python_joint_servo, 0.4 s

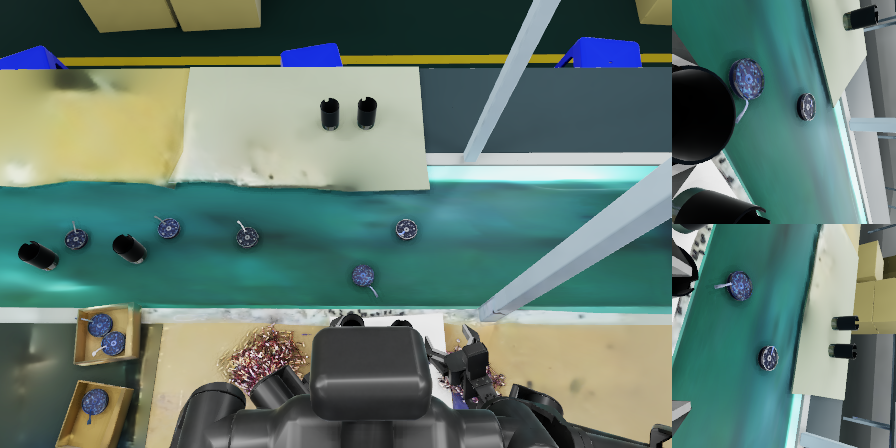R joints 59 -77 20 -140 -35 -14 -44, 225 -209 196, 83 25 -50, 29 -96 0, 88. L joints 27 29 -42 -119 8 18 19, 256 8 85, 74 -45 -50, -53 -85 -1, 61. Camera 45 30 1313, 38 2 -92, 1 -100 -2
right.servo_j([1.025, -1.335, 0.353, -2.439, -0.616, -0.245, -0.769])
right.gripper.move(0.088)
left.servo_j([0.468, 0.515, -0.740, -2.086, 0.146, 0.322, 0.327])
left.gripper.move(0.061)

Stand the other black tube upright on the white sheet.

right.servo_j([1.056, -1.392, 0.329, -2.445, -0.639, -0.281, -0.793])
left.servo_j([0.457, 0.503, -0.753, -2.029, 0.136, 0.282, 0.318])
left.gripper.move(0.045)
